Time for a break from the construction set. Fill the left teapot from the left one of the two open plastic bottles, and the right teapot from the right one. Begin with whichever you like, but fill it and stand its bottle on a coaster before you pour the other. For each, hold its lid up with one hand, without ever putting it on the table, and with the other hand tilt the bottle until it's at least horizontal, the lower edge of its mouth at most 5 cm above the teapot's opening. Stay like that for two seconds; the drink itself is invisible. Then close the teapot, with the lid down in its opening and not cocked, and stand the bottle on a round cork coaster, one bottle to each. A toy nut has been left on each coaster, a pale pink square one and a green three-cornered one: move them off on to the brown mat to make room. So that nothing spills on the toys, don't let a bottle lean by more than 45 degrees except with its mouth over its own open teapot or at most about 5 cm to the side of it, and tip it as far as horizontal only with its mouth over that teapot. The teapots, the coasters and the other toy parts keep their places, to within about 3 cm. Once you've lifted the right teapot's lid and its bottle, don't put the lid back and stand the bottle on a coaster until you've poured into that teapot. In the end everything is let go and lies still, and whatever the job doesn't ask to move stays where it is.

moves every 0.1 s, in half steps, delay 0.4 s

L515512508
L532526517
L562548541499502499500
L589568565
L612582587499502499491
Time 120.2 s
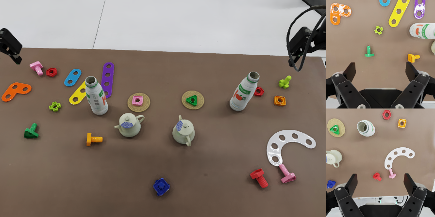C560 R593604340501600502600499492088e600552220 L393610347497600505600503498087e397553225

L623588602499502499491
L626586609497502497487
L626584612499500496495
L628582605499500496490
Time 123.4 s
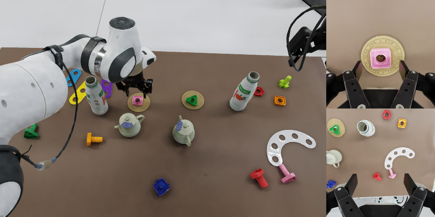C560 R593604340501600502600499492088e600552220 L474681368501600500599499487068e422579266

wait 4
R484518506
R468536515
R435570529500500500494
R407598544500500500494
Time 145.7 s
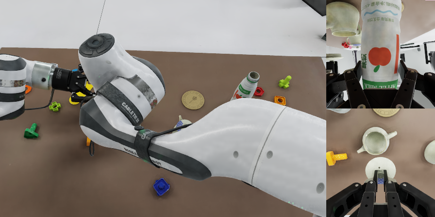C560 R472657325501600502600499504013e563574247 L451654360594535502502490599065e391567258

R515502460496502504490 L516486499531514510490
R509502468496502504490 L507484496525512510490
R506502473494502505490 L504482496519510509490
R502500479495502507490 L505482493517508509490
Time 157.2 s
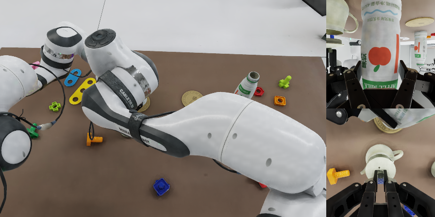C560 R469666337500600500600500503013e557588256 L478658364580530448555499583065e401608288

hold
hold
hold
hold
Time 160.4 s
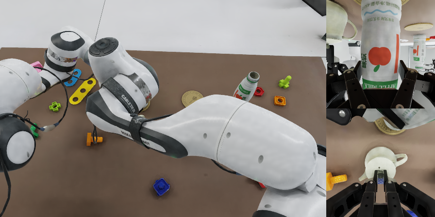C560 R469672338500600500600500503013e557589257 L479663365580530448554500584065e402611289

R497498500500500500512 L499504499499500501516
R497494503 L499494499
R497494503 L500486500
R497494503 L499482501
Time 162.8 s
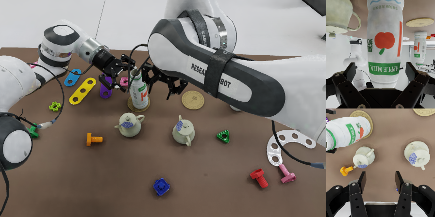C560 R500642344476596488593519469059e580569251 L475655366579530447555502584087e400610289

R639458495477530529507 L566428456519478553484
R636464498479530530514 L582444433520474560471
R633468501479532533508 L586456419520474563485
R632478502479534533507 L583482413520472560477
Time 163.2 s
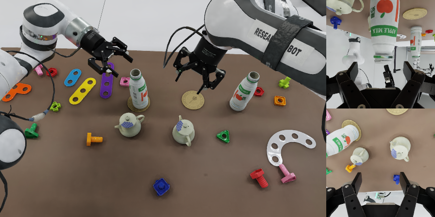C560 R522633346463591483584525452074e590562245 L471639369578538451552504586080e400604286

R629484505479534533500 L579502415518472559489
R624496506478536536500 L579528420519472556492
R621502509478538536500 L580542427519472553500
R617516513478540539500 L581558434519472550500
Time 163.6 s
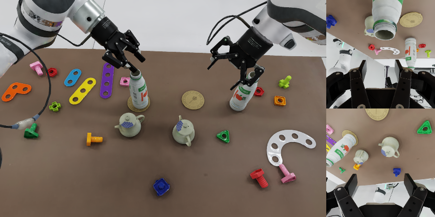C560 R542628347450585482572528437088e597560242 L483629363570561462542509590053e407583274

R612528517478540539500 L581568437517474549500
R604544522477542540500 L578578443518474546500
R596556526475542541500 L576586450519476545500
R585570531474544543500 L568588459518478540500
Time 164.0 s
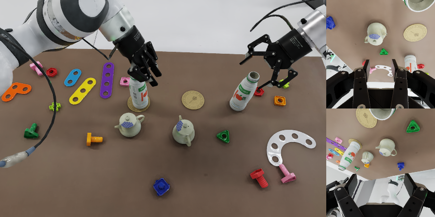C560 R567627349434573485550529418088e605560242 L499631348548585477525511596041e416567255

R578580532473546541500 L562588468515480538500
R562584533474546540500 L553580484514482530500
R552584534476544538500 L545576499512484525500
R532574533479540533500 L538566512509486519500
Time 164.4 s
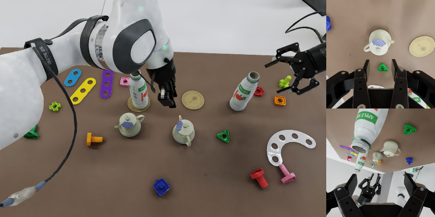C560 R585634352420559494525525406088e612562244 L511643336525596489512509599041e423565248

R521564532482536527500 L532556517508490515500
R506548530488530522500 L527542524508492512500
R499534528489526518500 L527532527508492509500
R493520525492522515500 L527524530508494506500
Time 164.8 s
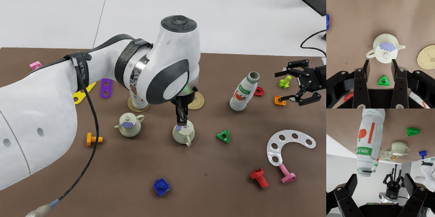C560 R596648355410544506499513401088e618567249 L517654328508600495503504600041e429567246

R490514522495518513500 L526520528507494505500
R488508519497514511500 L524514529506496500500
R486506518498512510500 L524510529
R489504518498510507500 L524506529
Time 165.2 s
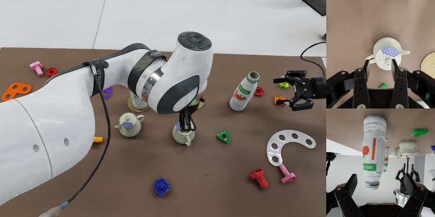C560 R598656357408535515485504401088e621570253 L518661326501600497499503600041e433569247

R492502518501508504500 L523506528
R494500517501508504500 L524506527
R494498517503506503500 L523504525
R495498515503506503500 L519502518
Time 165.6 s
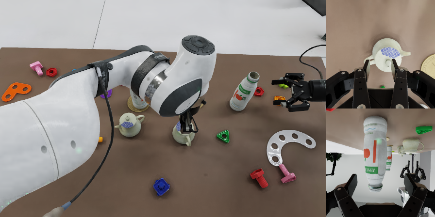C560 R597658358407533519480500402088e621570253 L518663327500600498498502600041e434570247

R495498515503506503500 L514498512
R495498513 L507496505
R495500507 L500494500
L496494496
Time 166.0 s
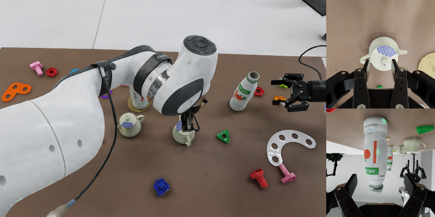C560 R597658358407532520479499402088e621570253 L520664329500600500498500600041e435571248

L495496494
L495498494
L495498494
L495498494
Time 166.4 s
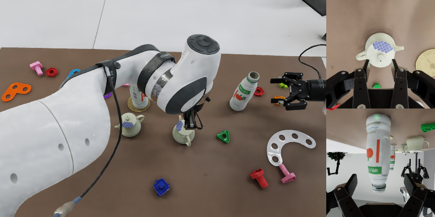C560 R596658360408531522477499403088e621570253 L522664331500600501497499600041e437573249

L495498494
L496498493
L496498493
R486506505 L496508493
R468512510 L498520491
R450518516 L499528493
R435524518 L500534494
R431526517 L504534499
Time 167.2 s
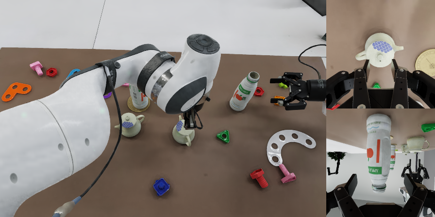C560 R596658360408531522476500403088e621570253 L522664331500600501497499600041e437573249

R433524515 L507534502
R444520513 L508530503
R456516511 L510528505
R467512508 L511524506
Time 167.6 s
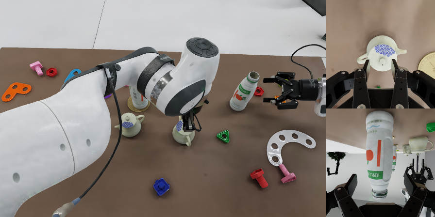C560 R589660362408531523476500403088e619570254 L521666330499600499497501600041e437573249

R474510507 L511520506
R480508508 L512516508
R481508506 L512514508
R487506506 L512514508
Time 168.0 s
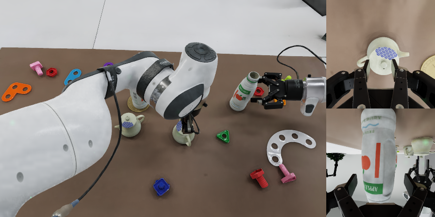C560 R581663364408531522476500403088e616571256 L520669329499600499497501600041e437573249

R493504504 L512514508
R496502504 L511512506
L508510503
L506504500
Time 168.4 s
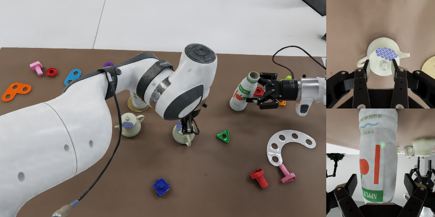C560 R578664365408531522476500403088e616572257 L520670329499600499497501600041e437573249

L504498499
L504496499
L504494499
L503494500
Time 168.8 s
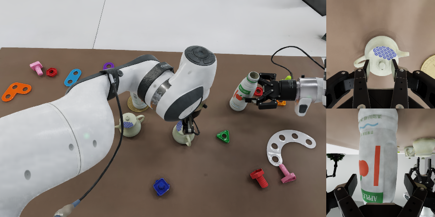C560 R577665365408531522476500403088e615572257 L521672330500600500497500600041e437573249

L503494500
L501496499
hold
hold
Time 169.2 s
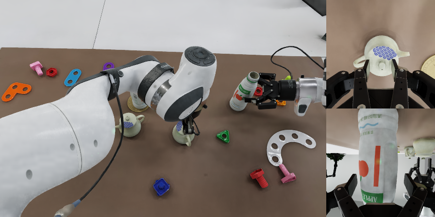C560 R576665365408531522476500403088e615572257 L521672330500600500497500600041e437574250

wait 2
R501498501500500500460 L499500499499500501460
R501498501500500500460 L499500499499500501460
R501500501500500500460 L499500499499500501460
R500500500500500500460 L499500499499500501476
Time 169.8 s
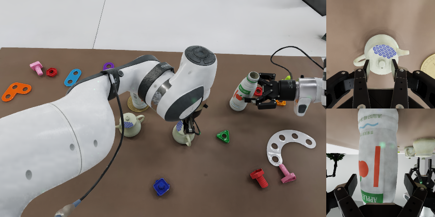C560 R576665365408531522476500403088e615572257 L522671330501600500497500600041e437574250

R501500499499500501460 L499500499499500501486
R501500499499500501460 L500500500499500501486
R501500499499500501460 L500500500500500500486
hold
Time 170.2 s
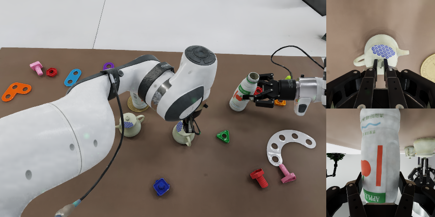C560 R576665365408531523476500403065e615572257 L522671330501600500497500600013e437574250

hold
hold
hold
R496478498 L501486501
